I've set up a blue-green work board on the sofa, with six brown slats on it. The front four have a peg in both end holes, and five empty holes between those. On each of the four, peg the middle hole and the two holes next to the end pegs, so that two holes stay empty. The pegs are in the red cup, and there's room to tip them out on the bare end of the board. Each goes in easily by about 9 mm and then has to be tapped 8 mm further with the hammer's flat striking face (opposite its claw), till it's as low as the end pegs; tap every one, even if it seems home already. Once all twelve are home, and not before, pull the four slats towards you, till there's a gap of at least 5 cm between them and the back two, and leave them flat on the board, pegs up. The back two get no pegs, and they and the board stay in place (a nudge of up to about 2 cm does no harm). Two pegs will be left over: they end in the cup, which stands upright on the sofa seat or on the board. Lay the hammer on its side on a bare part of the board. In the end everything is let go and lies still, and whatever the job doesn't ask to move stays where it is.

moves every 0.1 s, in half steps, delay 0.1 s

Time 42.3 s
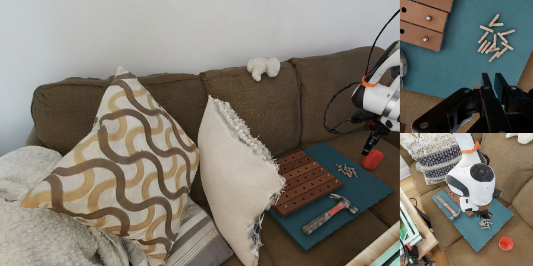C537 R690673454499600500571500571013e658514400

R503504504
R503504504
R503504504
R503504504
R503504504
R503504504
R504510511502484500500
R506516519502468500500
R507520527502454500500
R508526533502448500500
R509530535502446502500
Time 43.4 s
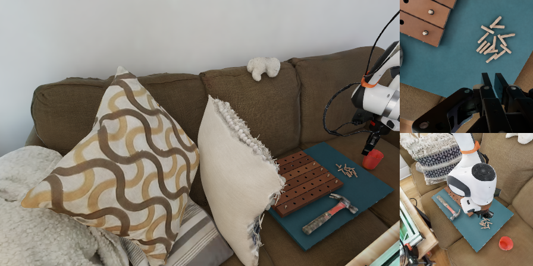C537 R691674456500600499557500582013e659515401

R509532535502444502500
R509532537502444502500
R509532537502444502500
R507532537502444502500
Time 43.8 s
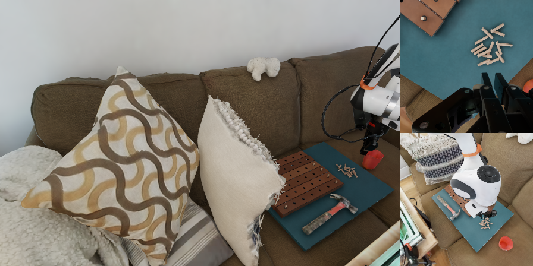C537 R692677460501600499530501596013e662518403

R507532537502442502500
R507532537503442504500
R505532538503442504500
R505532538503444504500
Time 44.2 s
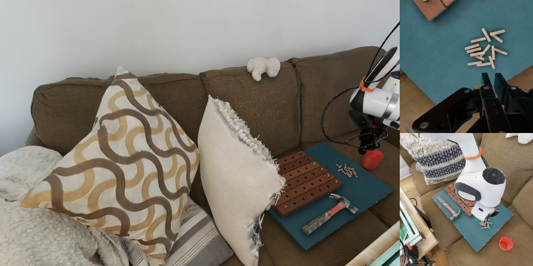C537 R693679463501600499502501600013e665521405

R505532538503444504500
R505534538503444504500
R503534538503442504500
R503534538503442504500
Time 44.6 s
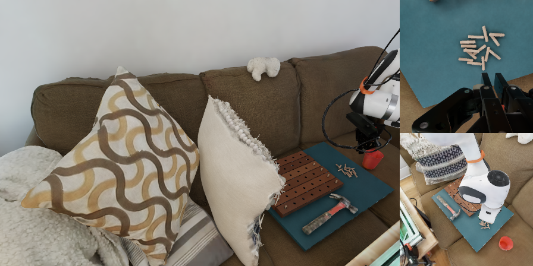C537 R694682467501600499474502597013e668524407

R503534538503444504500
R503532538503444504500
R503532538503444504500
R501532538503444504500
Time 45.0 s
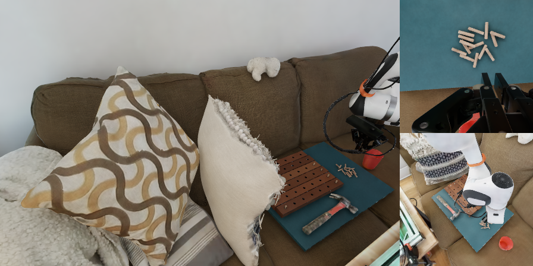C537 R695684471502600499451502587013e671527408

R501532538501442506500
R500528531501458506500
R499526529501462506500
R499526527501464506500
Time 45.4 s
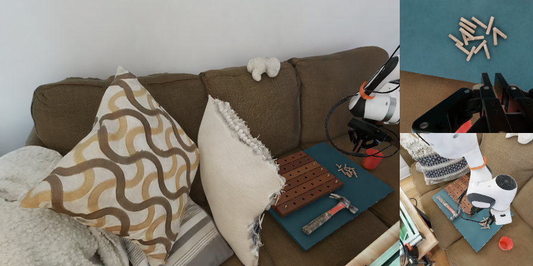C537 R696687474502600499433502574013e674530409

R497524527501464506500
R497524527501464506500
R497524527501464504500
R497524527501462504500
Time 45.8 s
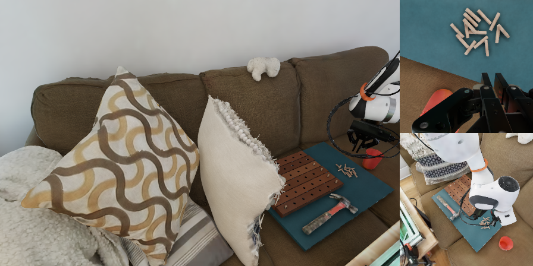C537 R697688476502600499421502561013e676532410

R494522523501472506500
R493520518501482506500
R494516513501490506500
R494514511501492506500
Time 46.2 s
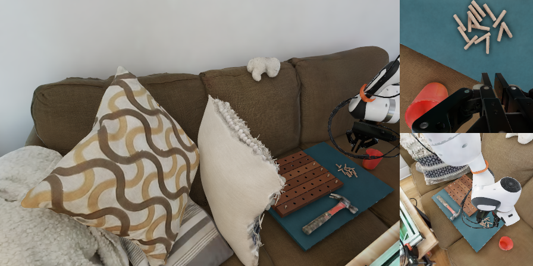C537 R697690478502600499415502553013e677534411

R492512510501494506500
R492512510501496506500
R494510509
R497508507
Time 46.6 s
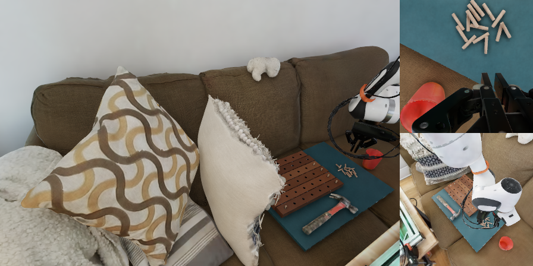C537 R697690479500600499414501551013e678535411

R499504504
hold
hold
hold
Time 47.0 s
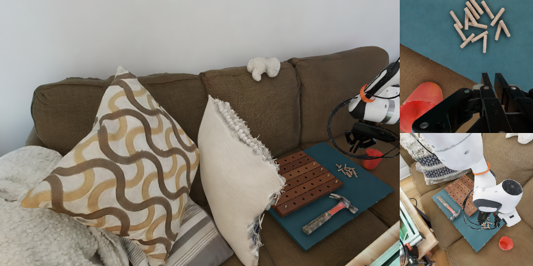C537 R696691479500600500414500551013e679536411

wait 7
R497516493500500500505
R494534487500500500505
R491552483500500498505
R491564483
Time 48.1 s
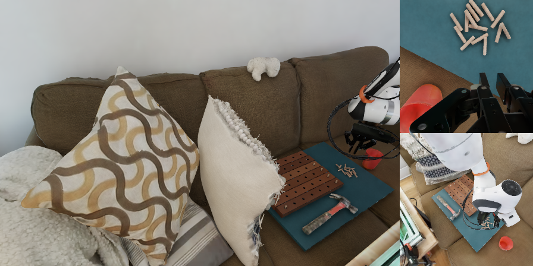C537 R696695477499600498414500551019e679539412

R492566491
R493560497506502497500
R494552503506502497500
R496536509506502499500
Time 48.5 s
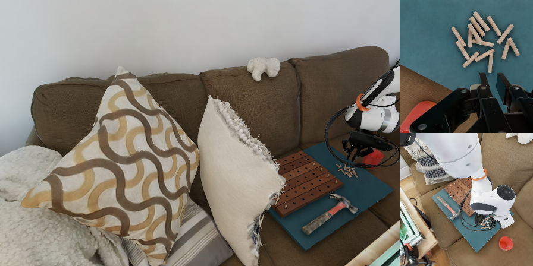C537 R695703473499600497414501550019e679543413

R496528513506502499500
R499524516508502499500
R499520514508502499500
R501518514506502499500
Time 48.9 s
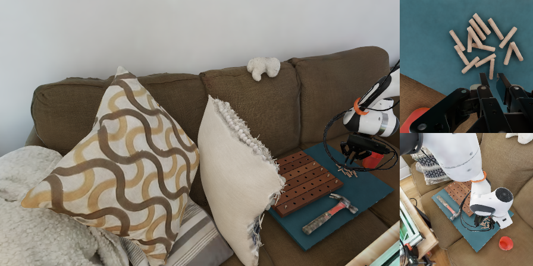C537 R694705474499600497414501550019e679546413

R500518512506502499500
R500516512506502499500
R500516510506502499500
R500516510506502499500
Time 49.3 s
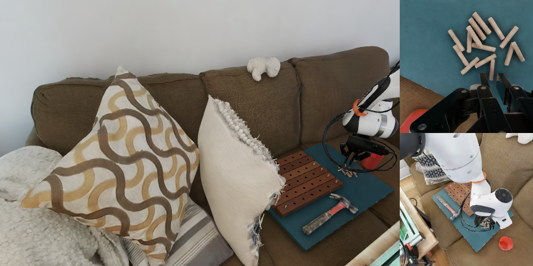C537 R694706474499600497414501550019e679547413

R500514512506502499500
R502514512506502499500
R502514512506502499500
R502514510506502499500
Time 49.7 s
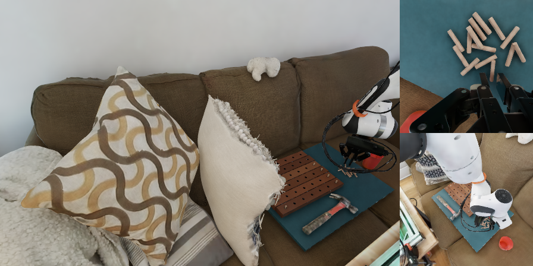C537 R694707474499600497414501550019e679548414

R502514510506502499500
R502516510506502499500
R502516512506502499500
R502514512506502499500
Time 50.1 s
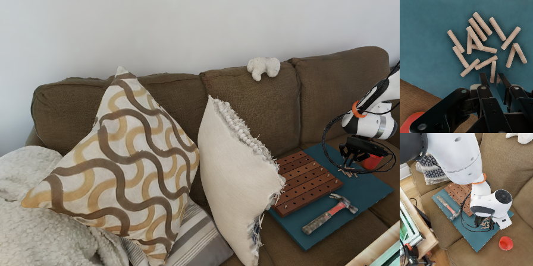C537 R694708474499600497414501550019e679549414

R502512512506502499500
R502510510506502499500
R502508510506502499500
R499508508
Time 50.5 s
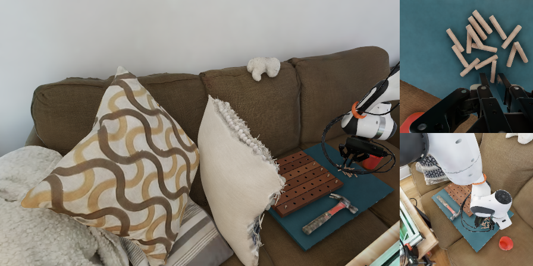C537 R694709475500600499414500551019e679550414

R499506506
R499502504
hold
hold
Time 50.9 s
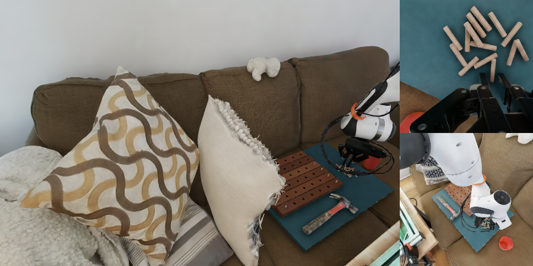C537 R694710475500600500414500551019e679551414

R500498500500500500482
R500498500500500500482
R500498498500500500486
hold
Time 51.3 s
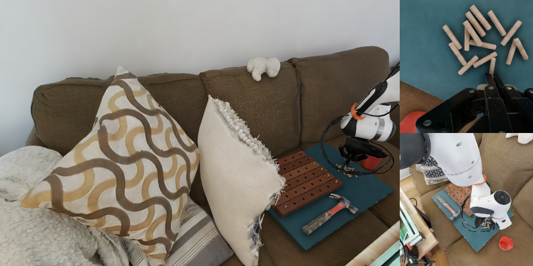C537 R694710476500600500414500551004e679551414

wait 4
R505496507
R511492516
R513476518
R515462517
R526442509496512499496
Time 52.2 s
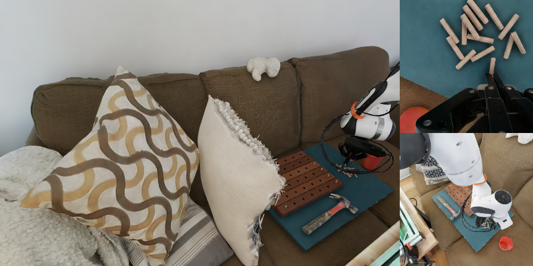C537 R695708479500600502414499552004e679549414

R538424505496522501496
R549408499494536501496
R553400492492546501496
R559402487492550501496
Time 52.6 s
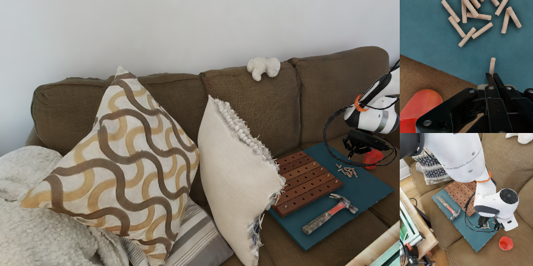C537 R701699482500600503422498562004e679545413

R560408485492552501496
R566424484492548501496
R572438483492544501496
R581458487492540501496
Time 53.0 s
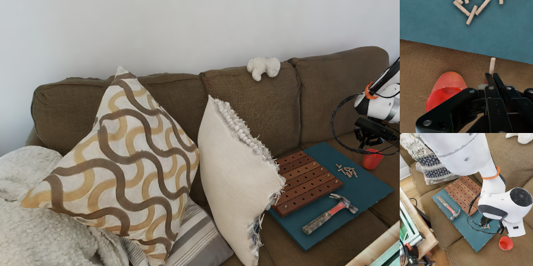C537 R713688484501600502440499580004e682538411

R586472490494536503496
R564484494494526503496
R559490501494522503496
R552496505494520503496
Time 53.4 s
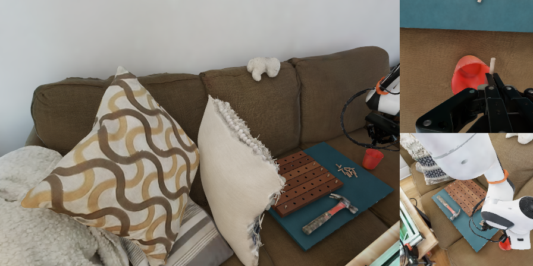C537 R724685483501600502450499586004e685537410

R550500507494518501496
R546506508496516501496
R534514506496512501496
R519522503496510501496
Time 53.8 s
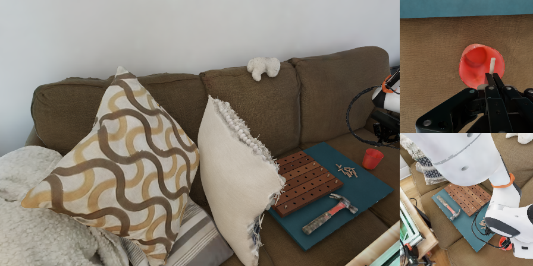C537 R729684484500600502454498589004e687539410

R510526500494506501496
R506524501494506501496
R506522501494506501496
R506518501496506501496
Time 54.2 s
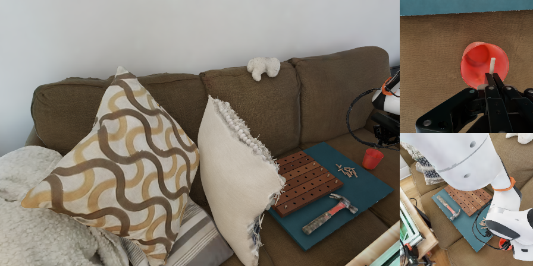C537 R729688484500600502455499589004e688542411

R506516501496506501496
R506514501496504501496
R506512501496504501496
R506512501496504501496
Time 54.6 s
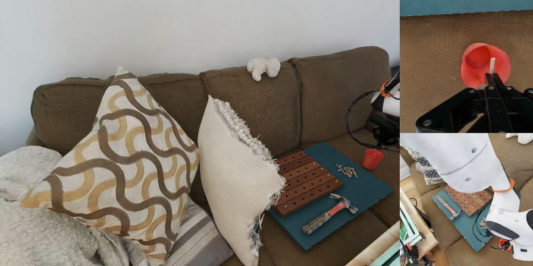C537 R729689484500600501455499589004e688543411

R506510501496506501496
R506508501496506501496
R506506501496506501496
R506504501
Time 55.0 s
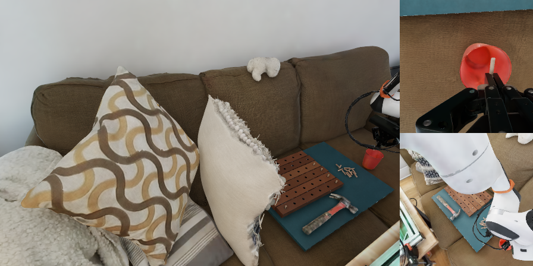C537 R729690484500600501455499589004e688544411

R506504499
R508502499
R508502499
R506502499
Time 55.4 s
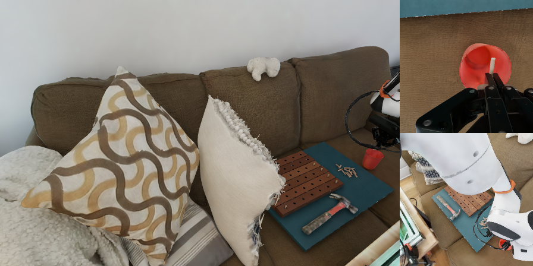C537 R730691484500600500457500590004e688545411

hold
hold
hold
hold
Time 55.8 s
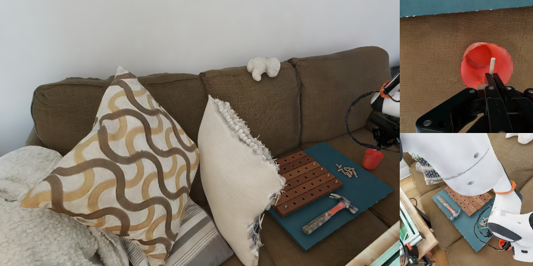C537 R730691484500600500458500591004e688546411

hold
R502510498
R503522495
R503534495
R504544499
R502550502
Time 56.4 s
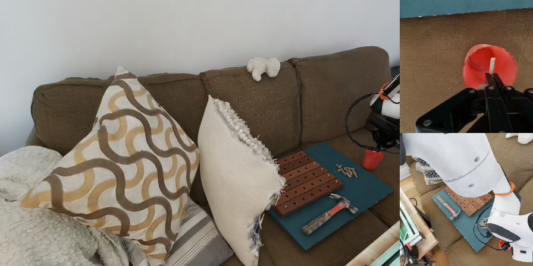C537 R730695483500600498457501590004e689549412

R503550506
R502538510
R502532512
R502528512
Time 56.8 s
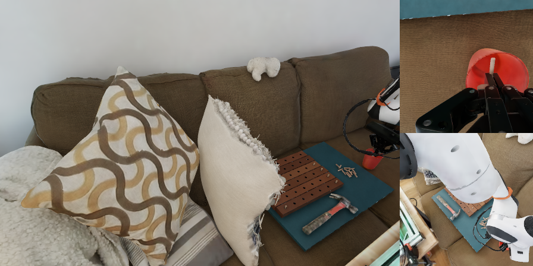C537 R730701482500600497457502590004e689553412

R502526512
R502522510
R500522510
R500522510
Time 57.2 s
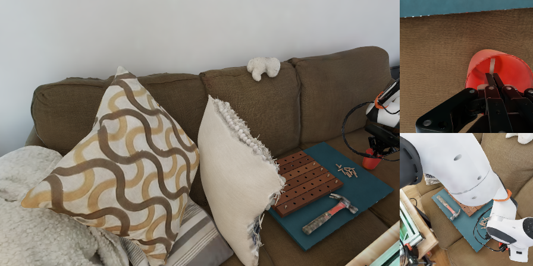C537 R731704483500600497457503590004e689557412

R500518510
R500516510
R500516510
R500512510
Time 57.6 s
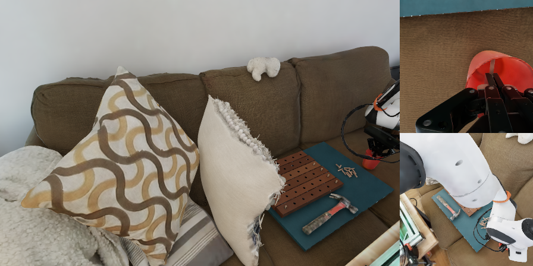C537 R731706483500600497457503590004e689559412

R500512510
R498508511
R498506511
R498504509
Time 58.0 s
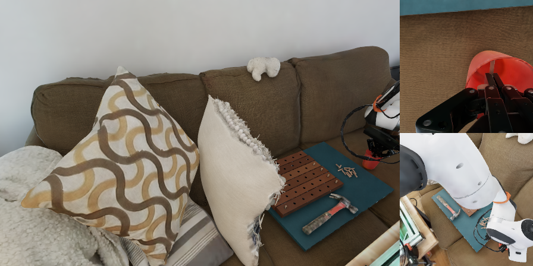C537 R731707483500600497457503590004e690560412

R498502509
R499502506
R499502504
hold
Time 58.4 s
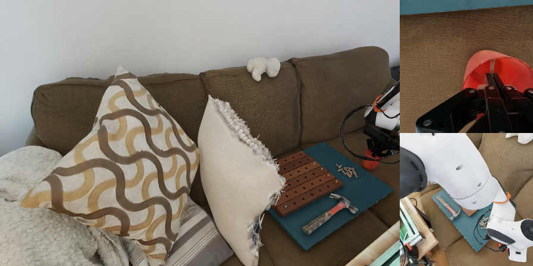C537 R731707484500600499457501591004e690560412

hold
hold
hold
hold
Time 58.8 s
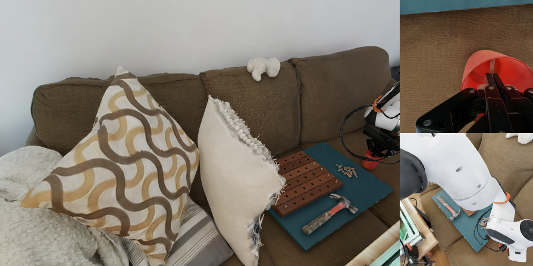C537 R731707484500600500458500591004e690560412

R500498498500498500514
R500500498500498500509
R500500498500498500508
hold
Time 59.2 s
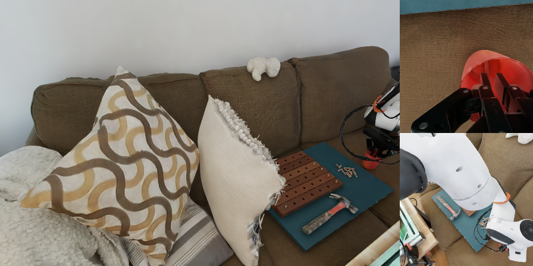C537 R731707484500600500458500591013e690560412

R500470498
R500440498
R497414496500496500500
R492396491
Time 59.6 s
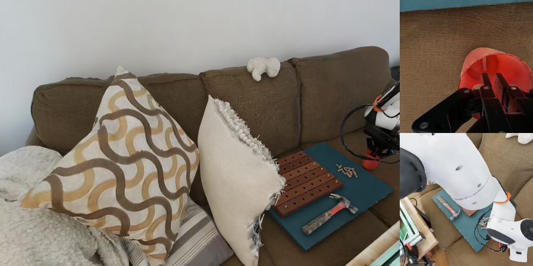C537 R731704486501600501457499590013e690557412

R479398484496488501500
R465408476494482501500
R445432467494470501500
R430450464494462501500
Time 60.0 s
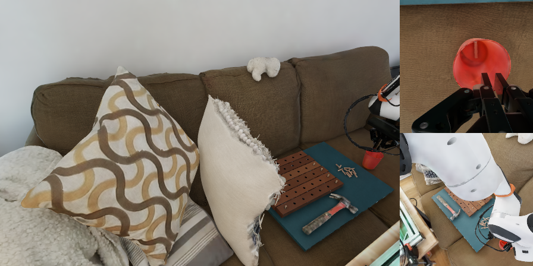C537 R729693487501600502450498586013e689548412

R422466464494454501500
R418474466496450499500
R419480468498446498500
R421480470498446498500
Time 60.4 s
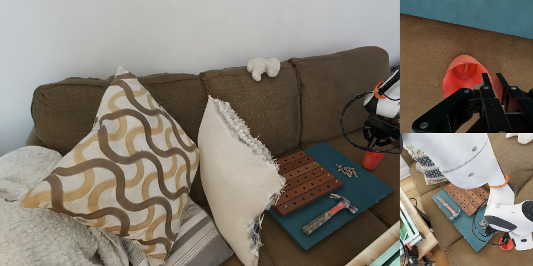C537 R718691485500600501430499571013e686542411

R423482470498446498500
R425482471498446498500
R425482471498446498500
R426482473498444498500
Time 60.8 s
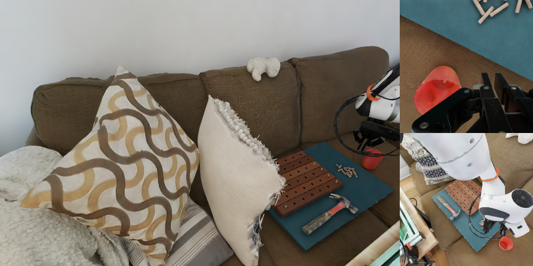C537 R704692483500600501411499545013e682539411

R428484473498444498500
R430484472498446498500
R434486474498450498500
R445486476498454498500
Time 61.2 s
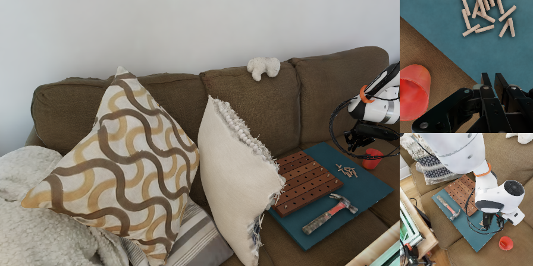C537 R693693482499600501402499519013e680538411

R455484478497462496500
R474482480499474496500
R480482481499480496500
R482484481500482498500
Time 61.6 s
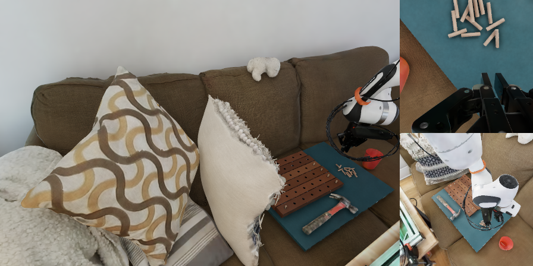C537 R687693481499600501400499506013e678537411

R482484481498482498500
R485484483498484498500
R485484484498484498500
R485484484497484496500
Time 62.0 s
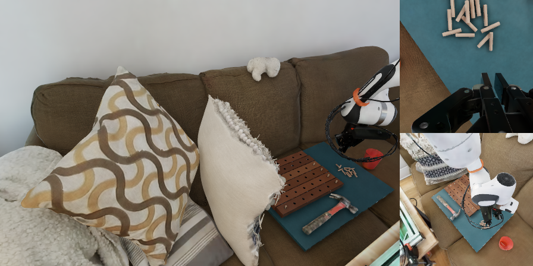C537 R684693480499600501400499497013e677537411

R485484484499486496500
R491482483499490496500
R495482485498494498500
R501482486
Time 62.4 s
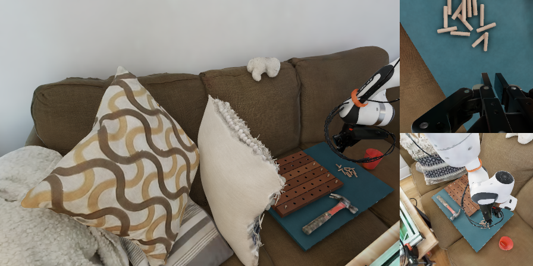C537 R682693480499600501400499491013e677537411

R506482487
R505482485
R505482485
R506484487
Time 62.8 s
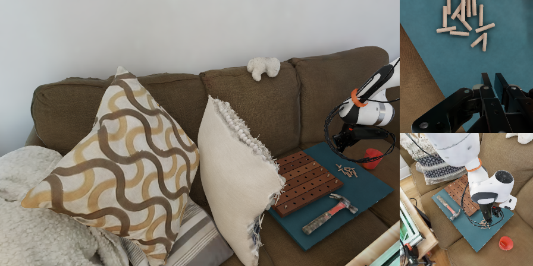C537 R681693480499600501400499491013e676536411

R506488489
R506492491
R505498493
R504502497
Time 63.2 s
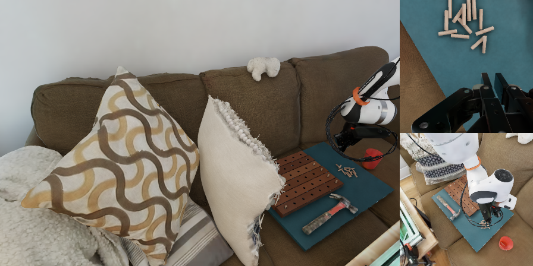C537 R682691478499600500400499491013e676534411

hold
hold
R499502504
R499502504
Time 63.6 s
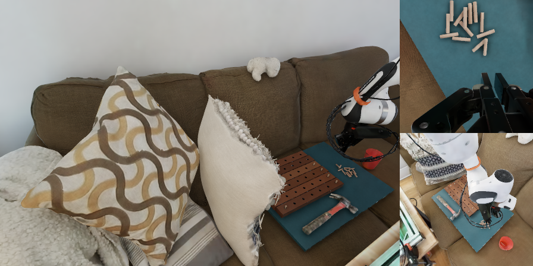C537 R682691478500600500400500490013e676534411

R499502504
R499502504
R499502504
R501502504
R501502504
R501520492500502500505
R502536479500502500505
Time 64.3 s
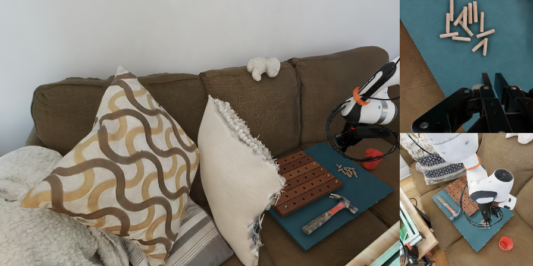C537 R682691478500600500400500490015e676535411

R502554467
R503566459
R500554469
R501550473
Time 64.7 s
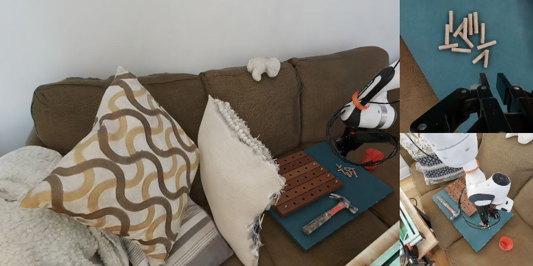C537 R683698472500600497400500490018e676538412

R500542478
R500538480
R501532484
R500530490
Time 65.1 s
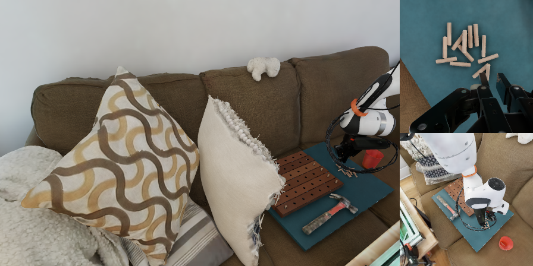C537 R683702470500600497400500490018e676541412

R499528494
R500524498
R498522502
R499522504506502499500
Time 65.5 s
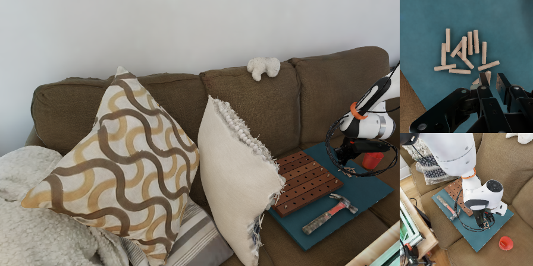C537 R683704468500600497400500490018e676542413

R499522506506502499500
R499522506506502499500
R499522508506502501500
R499520508506502501500
